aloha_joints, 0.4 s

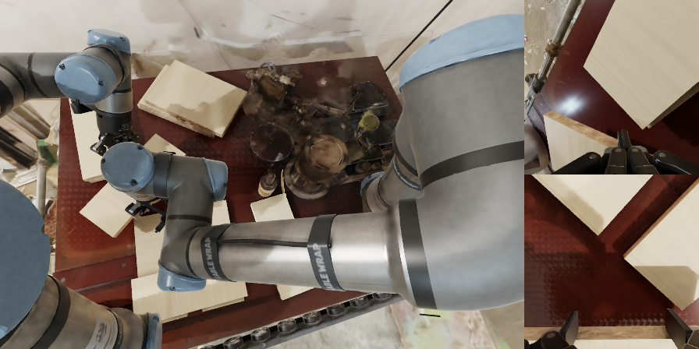R joints -15 -112 -109 -41 84 211, 307 163 66, 14 11 -98, -68 73 -1, 88. L joints -96 -111 -103 -90 104 -57, 406 250 84, -51 30 -81, 56 -60 -57, 0. Camera 88 0 747, 31 -18 -93, -23 -97 11
[-1.683, -1.937, -1.792, -1.574, 1.812, -1.000, 0.00, -0.259, -1.947, -1.908, -0.717, 1.469, 3.687, 1.00]

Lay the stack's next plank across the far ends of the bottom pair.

[-1.784, -1.906, -1.855, -1.536, 1.834, -0.957, 0.00, -0.190, -1.900, -1.975, -0.705, 1.434, 3.903, 1.00]
